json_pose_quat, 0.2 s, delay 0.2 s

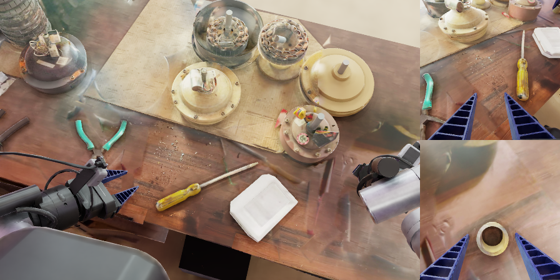R 474 -471 26, 42 -22 -88, -47 -88 -1, 76. L 339 114 77, 65 -55 -53, -63 -77 3, 46. Camera 128 -125 972, 36 8 -93, 22 -98 0
{"right": {"position": [0.474, -0.471, 0.026], "rotation": [0.055, 0.940, -0.236, 0.239], "gripper": 0.076}, "left": {"position": [0.339, 0.114, 0.077], "rotation": [0.177, 0.826, -0.286, 0.452], "gripper": 0.046}}

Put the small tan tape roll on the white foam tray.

{"right": {"position": [0.475, -0.473, 0.022], "rotation": [0.060, 0.941, -0.236, 0.236], "gripper": 0.036}, "left": {"position": [0.377, 0.203, 0.103], "rotation": [0.124, 0.873, -0.207, 0.424]}}
